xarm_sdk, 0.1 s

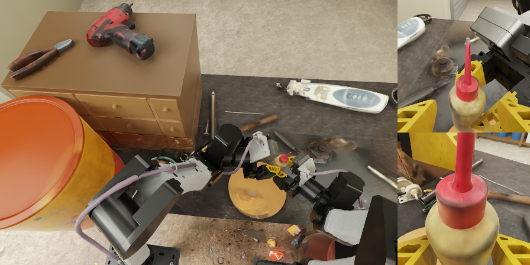R 305 -176 136, 69 66 -30, 69 -73 -2, 41. L 304 -143 189, 16 -94 -31, -98 -18 3, 53. Camera 69 8 811, 43 11 -89, 12 -99 -7
right.set_servo_cartesian([304.5, -176.4, 135.6, -176.9, -72.7, 40.5])
right.set_gripper_position(373)
left.set_servo_cartesian([304.5, -142.7, 189.3, 174.4, -71.6, -74.2])
left.set_gripper_position(484)

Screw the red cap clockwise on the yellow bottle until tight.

right.set_servo_cartesian([304.4, -176.1, 135.9, -177.2, -72.8, 40.9])
right.set_gripper_position(280)
left.set_servo_cartesian([305.7, -148.9, 190.5, 175.1, -71.7, -74.9])
left.set_gripper_position(490)
